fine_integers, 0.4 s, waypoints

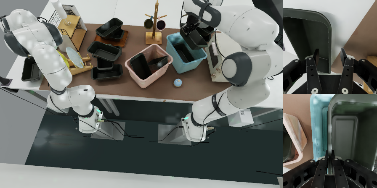R 511 -275 290, -2 1 -100, 44 -90 -2, 8. L 380 885 89, -41 16 -90, 28 -91 -29, 49. Camera -272 -10 951, 41 3 -91, 8 -100 1
51119,-27461,28975,-30420,-7104,209,848,38007,88498,8881,-28056,-4941,5615,4926

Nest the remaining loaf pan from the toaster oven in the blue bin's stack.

52086,-26910,18793,-30544,-7132,-37,27,38020,88512,8869,-28048,-4940,5607,4925
